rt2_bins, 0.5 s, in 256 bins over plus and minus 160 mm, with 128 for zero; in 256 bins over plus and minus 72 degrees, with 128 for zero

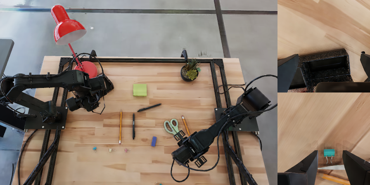R -160 -227 26, 1 -1 -100, 80 60 0, 31. L 57 255 112, 1 -1 -100, -49 87 -1, 79. Camera -304 7 1029, 41 0 -91, 1 -100 0

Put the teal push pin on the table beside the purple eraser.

0 128 127 122 129 128 126 158 128 128 128 128 128 128 0
